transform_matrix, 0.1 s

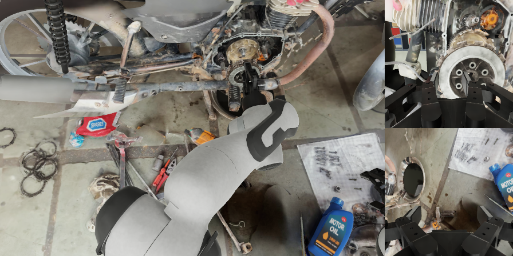R 291 -459 437, 55 10 -83, -75 -38 -55, 85. L 674 -156 473, 100 7 -3, -2 -1 -100, 36. Camera 79 53 1233, 46 -3 -89, -3 -100 2
right matrix: 0.367 -0.748 0.554 0.291 -0.920 -0.378 0.099 -0.459 0.136 -0.546 -0.827 0.437; gripper: 0.085
left matrix: 0.070 -0.025 0.997 0.674 -0.997 -0.014 0.070 -0.156 0.012 -1.000 -0.026 0.473; gripper: 0.036

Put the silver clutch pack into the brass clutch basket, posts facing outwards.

right matrix: 0.366 -0.748 0.553 0.291 -0.921 -0.377 0.099 -0.459 0.135 -0.546 -0.827 0.436
left matrix: 0.042 -0.003 0.999 0.722 -0.999 0.000 0.042 -0.176 0.000 -1.000 -0.003 0.459; gripper: 0.000
